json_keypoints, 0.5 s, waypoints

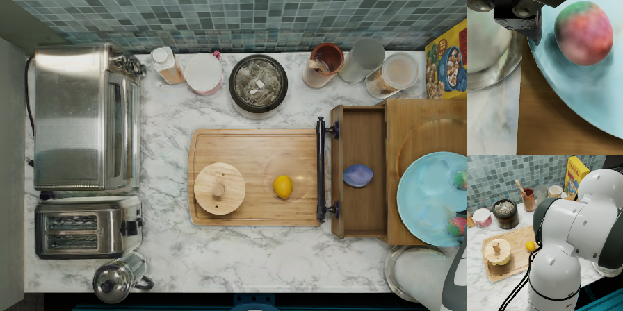R 350 -532 147, -1 0 -100, 100 3 -1, 71. Camera 507 22 1051, 4 4 -100, -1 -100 -4
{"arm": {"points": [350.9, -532.6, 267.4, 304.5, -533.5, 147.8, 395.4, -530.9, 147.1]}}

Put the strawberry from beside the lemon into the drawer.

{"arm": {"points": [348.7, -529.3, 265.7, 303.5, -530.8, 145.5, 395.2, -528.2, 146.0]}}
